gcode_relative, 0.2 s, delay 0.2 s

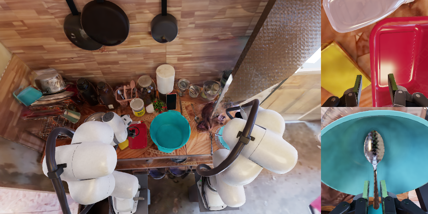R 284 -458 96, 8 40 -91, -99 17 -2, 22. L 326 260 63, 0 -16 -99, 4 -99 16, 48. Camera -91 28 1210, 49 0 -87, -5 -100 -2

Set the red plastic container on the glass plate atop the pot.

T1 G91 G1 X-4.7 Y-15.2 Z21.0 A-0.1 B0.2 C-0.1 S35.0
T2 G91 G1 X0.0 Y-0.2 Z-1.0 A0.0 B0.0 C0.0 S48.1
